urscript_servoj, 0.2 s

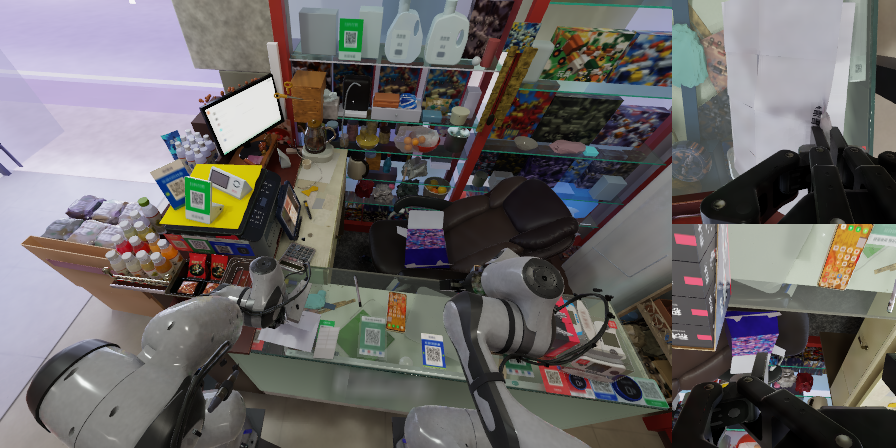R joints -3 -62 -8 -161 -3 126 -9, 345 -362 382, 44 1 -90, -1 100 1, 89. L joints 10 -17 -34 -163 -18 146 -87, 331 179 121, -2 -1 -100, -98 20 2, 9. Camera -71 -25 1117, 65 3 -76, 5 -100 1
servoj([-0.0532, -1.0736, -0.1380, -2.8177, -0.0570, 2.1975, -0.1592]) # right
rq_move(0) # right
servoj([0.1776, -0.2925, -0.5918, -2.8384, -0.3188, 2.5492, -1.5196]) # left
rq_move(230) # left

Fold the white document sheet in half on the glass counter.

servoj([0.1351, -0.2861, -0.6053, -2.9471, -0.3696, 2.6828, -1.5217]) # left
rq_move(254) # left
